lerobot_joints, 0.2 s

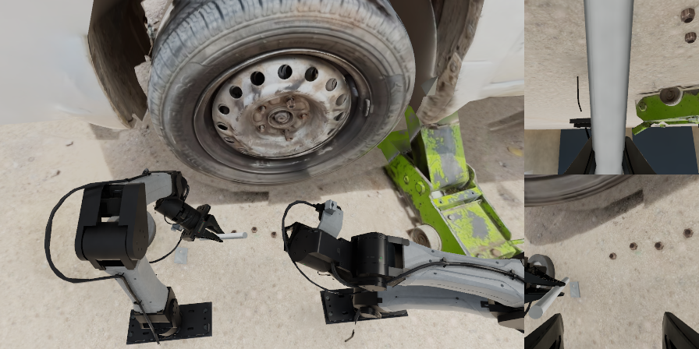R joints 73 43 41 -54 30 87, 138 -85 328, 62 33 -71, -19 -82 -55, 62. L joints -4 104 54 -62 44 -59, 202 117 199, -33 -68 -66, 90 -44 0, 16. Camera -103 7 993, 53 -3 -85, -9 -100 -2
{"right_j1.pos": 73.3, "right_j2.pos": 43.0, "right_j3.pos": 41.5, "right_j4.pos": -53.7, "right_j5.pos": 30.2, "right_j6.pos": 86.5, "right_grip.pos": 63, "left_j1.pos": -4.2, "left_j2.pos": 104.3, "left_j3.pos": 53.5, "left_j4.pos": -62.0, "left_j5.pos": 44.4, "left_j6.pos": -58.8, "left_grip.pos": 16}

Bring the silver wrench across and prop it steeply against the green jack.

{"right_j1.pos": 79.5, "right_j2.pos": 45.3, "right_j3.pos": 39.1, "right_j4.pos": -49.7, "right_j5.pos": 39.5, "right_j6.pos": 98.8, "right_grip.pos": 55, "left_j1.pos": -16.0, "left_j2.pos": 98.7, "left_j3.pos": 48.8, "left_j4.pos": -44.7, "left_j5.pos": 53.7, "left_j6.pos": -84.7, "left_grip.pos": 0}
